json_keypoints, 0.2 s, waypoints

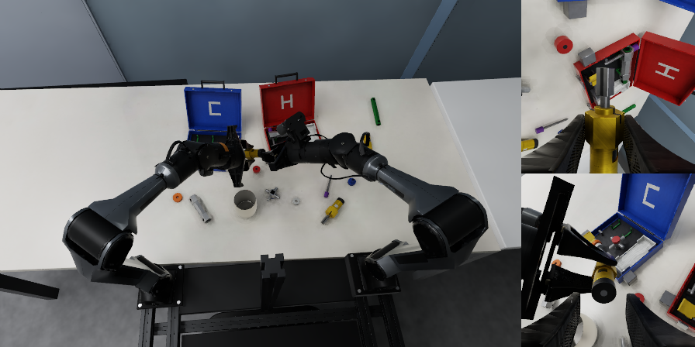R 287 -26 206, 37 70 -61, 68 -65 -33, 40. L 313 33 162, 51 -52 -69, 82 5 57, 32. Camera -153 26 922, 47 -3 -88, -5 -100 0
{"right": {"points": [242.1, -110.5, 279.3, 266.6, -7.0, 216.2, 307.6, -46.0, 196.6]}, "left": {"points": [251.8, 94.7, 244.3, 334.9, 34.2, 177.1, 292.0, 31.4, 147.0]}}

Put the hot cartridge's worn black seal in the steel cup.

{"right": {"points": [251.7, -91.6, 261.0, 276.5, 12.2, 198.5, 317.1, -26.7, 178.5]}, "left": {"points": [252.9, 95.4, 244.1, 329.9, 34.2, 172.7, 298.4, 32.3, 150.7]}}
